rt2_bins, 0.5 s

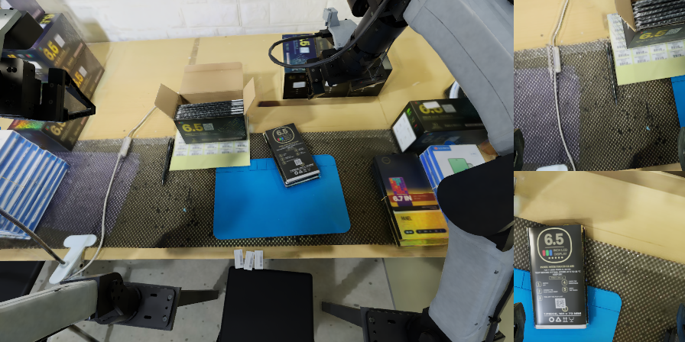R 446 -112 198, 28 17 -95, 35 -93 -6, 98. L 276 342 305, 48 0 -88, -2 -100 -1, 98. Camera 55 -4 547, 46 9 -88, 9 -99 -5

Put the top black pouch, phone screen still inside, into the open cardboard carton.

0 132 168 88 124 138 137 0 128 128 128 128 128 128 0
